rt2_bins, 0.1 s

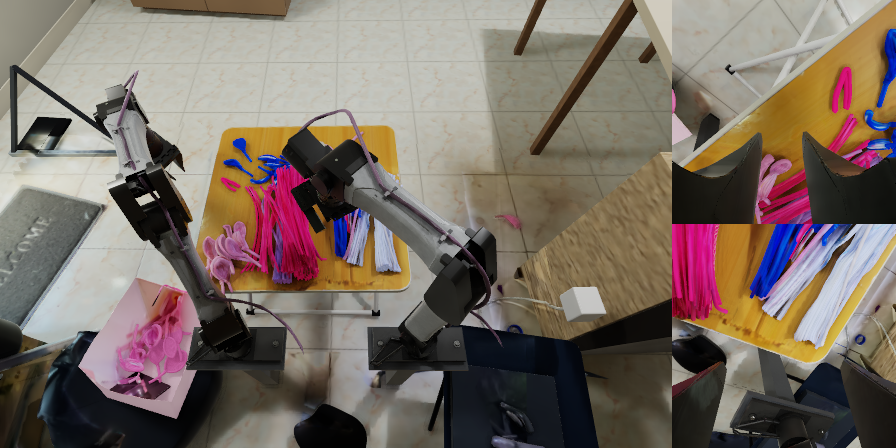R 233 -32 225, 42 3 -91, 46 -87 19, 87. L 423 409 136, 25 8 -96, 77 -61 16, 30. Camera -187 -39 914, 50 2 -87, 0 -100 -2

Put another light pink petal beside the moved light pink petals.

0 127 139 123 126 129 133 0 120 136 133 131 129 130 167
